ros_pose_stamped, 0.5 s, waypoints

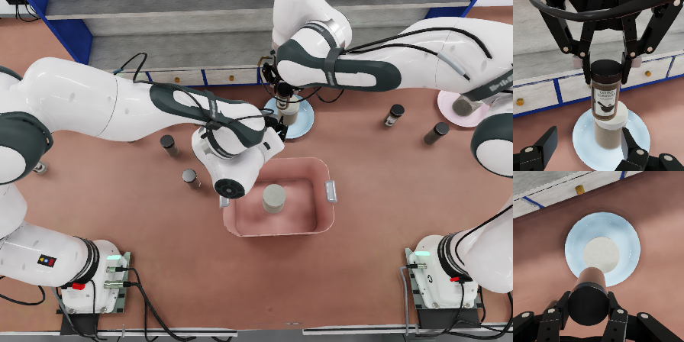R 475 -59 220, 1 0 -100, -31 -95 0, 44. L 407 -14 190, 82 -30 -49, -34 -94 0, 72. Camera -88 27 1045, 35 0 -94, -1 -100 -1
right_pose: {position: {x: 0.4751, y: -0.0586, z: 0.2205}, orientation: {x: -0.987, y: 0.159, z: -0.004, w: 0.001}}
right_gripper: {position: 0.0442}
left_pose: {position: {x: 0.4075, y: -0.0143, z: 0.1895}, orientation: {x: 0.852, y: -0.147, z: 0.495, w: 0.088}}
left_gripper: {position: 0.0723}

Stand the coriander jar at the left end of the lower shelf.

right_pose: {position: {x: 0.4755, y: -0.0389, z: 0.2278}, orientation: {x: -0.983, y: 0.186, z: 0.000, w: -0.001}}
right_gripper: {position: 0.0044}
left_gripper: {position: 0.0721}
